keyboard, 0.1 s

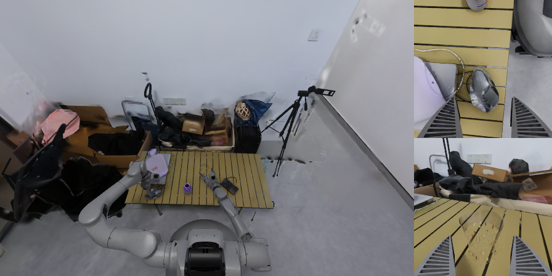R 15 1279 770, -34 38 86, 93 0 37, 106. L -395 1198 570, 0 100 7, 5 7 -100, 96. Camera 1340, 1 74 67, 100 -2 0

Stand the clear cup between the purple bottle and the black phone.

R> a2 f2 w5 x6 L> z2
